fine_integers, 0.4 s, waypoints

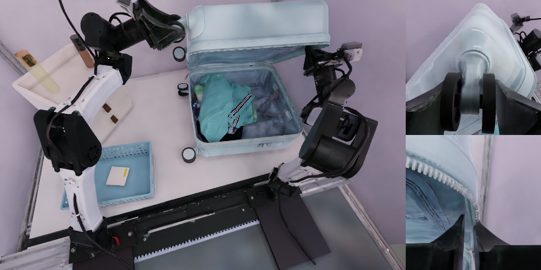R 341 -497 348, 87 -7 49, -11 -99 5, 8. L 413 -75 443, -8 -94 32, -100 8 -1, 46. Camera -116 3 720, 51 -15 -85, -27 -96 0
34090,-49720,34775,15329,-133,26017,793,41309,-7498,44297,9130,-10003,12827,4609

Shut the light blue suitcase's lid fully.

34902,-50074,32582,16446,-818,25788,4034,42544,-7460,44727,9276,-9234,13302,310
